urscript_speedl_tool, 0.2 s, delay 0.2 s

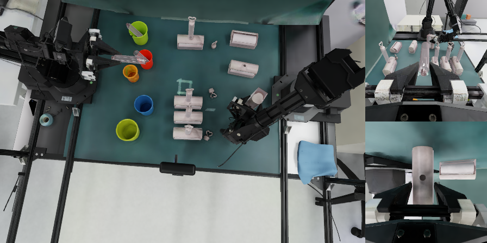R 285 825 245, 50 50 71, -82 -1 58, 45. L -196 640 331, 99 15 -7, -7 0 -100, 19. Camera 901, 1 98 20, 100 -1 0

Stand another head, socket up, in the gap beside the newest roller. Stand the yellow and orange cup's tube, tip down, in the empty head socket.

speedl(in_tool([-0.112, 0.006, -0.058, 0.09, 0.32, 0.14]), a=5) # right
rq_move(255) # right
speedl(in_tool([0.000, 0.000, 0.000, 0.00, 0.00, 0.00]), a=5) # left
rq_move(255) # left
